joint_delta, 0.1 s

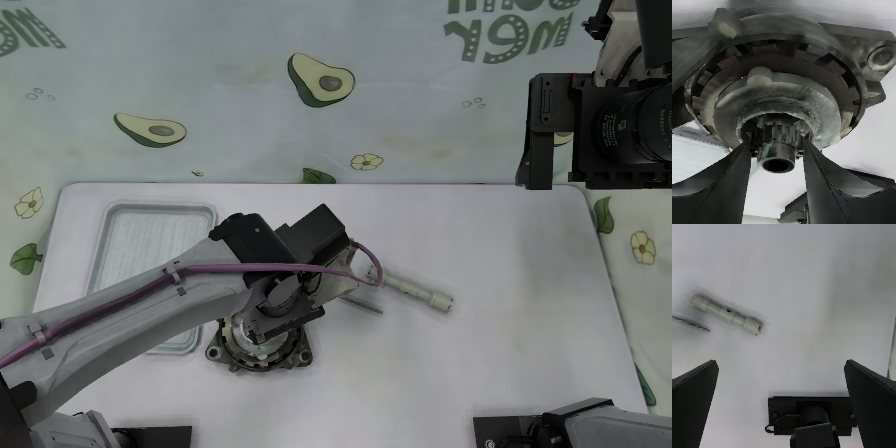R joints 14 85 111 -87 6 13, 275 -251 317, 49 2 -87, -1 -100 -3, 87. L joints -52 100 70 -61 0 14, 175 102 71, -1 1 -100, -91 -41 0, 35. Camera 52 -5 728, 38 -1 -92, -3 -100 0

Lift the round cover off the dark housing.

R539496475507505467500 L500494531467499500487
